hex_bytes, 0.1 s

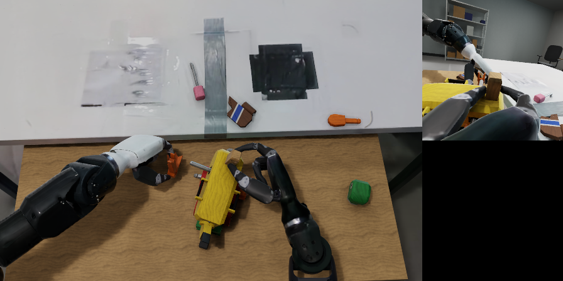R 42 819 339, -95 -1 30, 30 -17 94, 20, tips 0 104 169, 1 144 186, -13 98 116, -31 103 119, -51 105 116. L -87 918 352, 68 71 -18, 29 -3 96, 23, tips 37 93 173, 37 135 183, 37 94 119, 53 96 115, 70 102 112. Camera 905, 0 91 42, 100 0 0

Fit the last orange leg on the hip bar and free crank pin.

800800800800800800FFF8008008008008008008008008008008008008008008007EB8168147EE800801FFF800800800800800800800800800800800800800800800
